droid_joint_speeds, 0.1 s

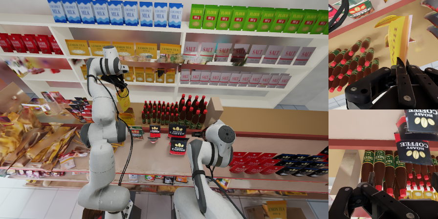R joints -4 -64 -6 -160 -2 125 -7, 347 -294 418, 49 0 -87, 0 100 -1, 88. L joints -4 34 17 -46 -10 79 34, 692 299 461, 1 0 -100, 42 91 0, 3. Camera -86 -43 1155, 65 0 -76, 3 -100 3

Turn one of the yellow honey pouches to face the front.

[0.00, 0.00, 0.00, 0.00, 0.00, 0.00, 0.00, 0.00, 0.14, 0.01, -0.29, 0.04, 0.18, -0.01, 1.98, 0.99]
